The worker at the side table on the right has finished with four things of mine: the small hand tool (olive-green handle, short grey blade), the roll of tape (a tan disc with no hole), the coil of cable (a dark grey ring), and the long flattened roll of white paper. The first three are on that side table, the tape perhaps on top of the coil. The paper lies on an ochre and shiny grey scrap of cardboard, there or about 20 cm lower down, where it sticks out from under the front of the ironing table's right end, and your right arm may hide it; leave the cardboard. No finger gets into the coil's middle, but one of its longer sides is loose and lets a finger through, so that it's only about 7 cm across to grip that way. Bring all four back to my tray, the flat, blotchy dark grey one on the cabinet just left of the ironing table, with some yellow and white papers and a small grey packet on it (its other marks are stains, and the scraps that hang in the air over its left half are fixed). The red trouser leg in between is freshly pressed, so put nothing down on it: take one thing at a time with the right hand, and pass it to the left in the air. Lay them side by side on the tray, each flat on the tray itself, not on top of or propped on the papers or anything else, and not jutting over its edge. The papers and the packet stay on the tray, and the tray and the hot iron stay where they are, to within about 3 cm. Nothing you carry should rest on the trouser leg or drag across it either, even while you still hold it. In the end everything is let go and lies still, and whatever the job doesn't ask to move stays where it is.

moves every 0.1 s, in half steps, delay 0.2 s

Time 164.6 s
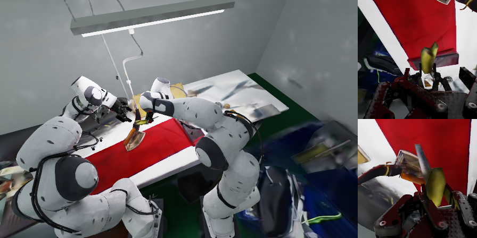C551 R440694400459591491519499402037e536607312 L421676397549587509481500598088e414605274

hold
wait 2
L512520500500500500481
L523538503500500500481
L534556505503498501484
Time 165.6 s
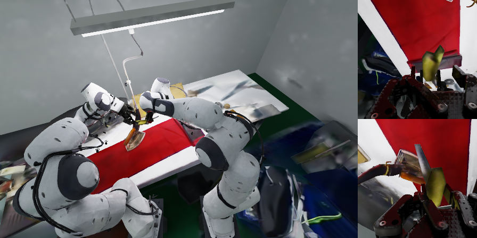C551 R440694400459591491520499402037e536607312 L428687398549587510480500598068e415604276

L516528504
L509516504
L504508502
L501502502500500500460
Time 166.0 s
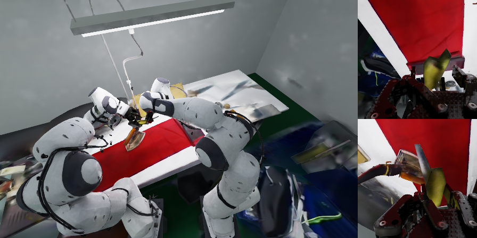C551 R440694400459591491520499402037e536607312 L432694399549587510480500598068e416604278

L500502500500500500460
L500502500500500500460
L501500502500500500460
L501500502500500500460
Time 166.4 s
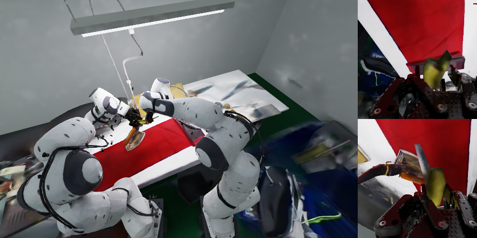C551 R440694400459591491520499402037e536607312 L432695399549587510480500598050e417604278

L500500500500500500460
L500500500500500500460
L500500500500500500460
R499500498500500500523
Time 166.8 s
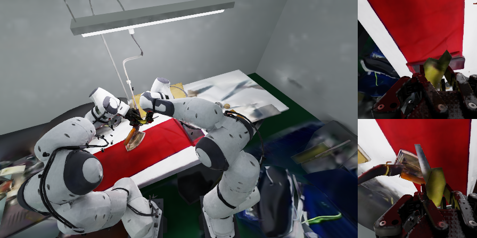C551 R440694400459591491519500402037e536607312 L432695399549587510480500598040e417604278

R499500498500500500523
R500498500500500500523
R501498502500500500516
R515470505499500498507 L470500493
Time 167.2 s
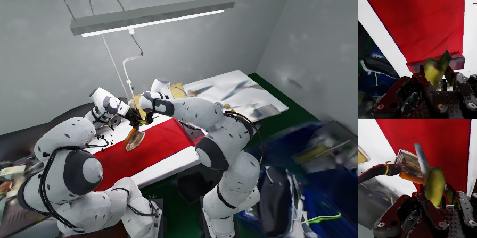C551 R439694400458591491520500402048e536607311 L432695399549587510480500598040e417604278

R527444507 L441500487
R562424521500508496529 L395498472494492501490
R584432535499514494529 L375494468490486503490
R601490556498524492527 L373490464482470509490
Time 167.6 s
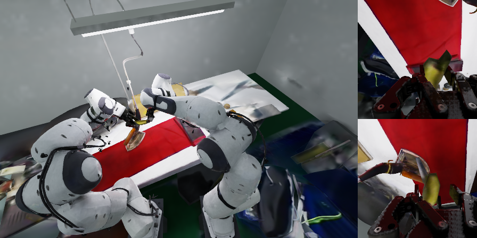C551 R444686402459591492518499402061e538606310 L423695397549587510479501598040e416604278

R601536567497534490517 L387488463474458511490
R603566573500538488508 L396488463472454512490
R599554571500538488500 L392488465475454513490
R603546571499536491500 L388488462477452512490
